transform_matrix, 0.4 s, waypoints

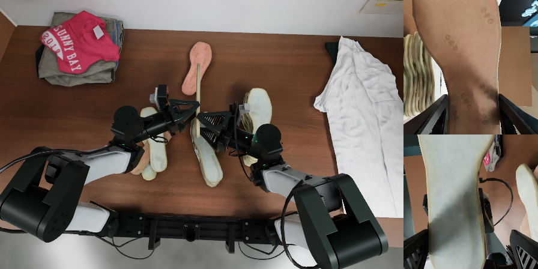R 276 -14 192, 38 93 -3, -11 1 -99, 86. L 316 7 202, 43 -90 -1, 2 0 100, 54. Camera 43 -25 810, 31 1 -95, 4 -100 0
right matrix: 0.920 -0.112 0.375 0.276 -0.377 0.009 0.926 -0.014 -0.107 -0.994 -0.034 0.192; gripper: 0.086
left matrix: 0.901 0.023 0.433 0.316 0.433 -0.004 -0.901 0.007 -0.019 1.000 -0.013 0.202; gripper: 0.054

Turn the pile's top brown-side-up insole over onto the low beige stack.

right matrix: 0.919 -0.083 0.385 0.282 -0.384 0.023 0.923 -0.013 -0.086 -0.996 -0.011 0.202; gripper: 0.067
left matrix: 0.901 0.020 0.433 0.316 0.433 -0.004 -0.901 0.007 -0.017 1.000 -0.012 0.202; gripper: 0.049
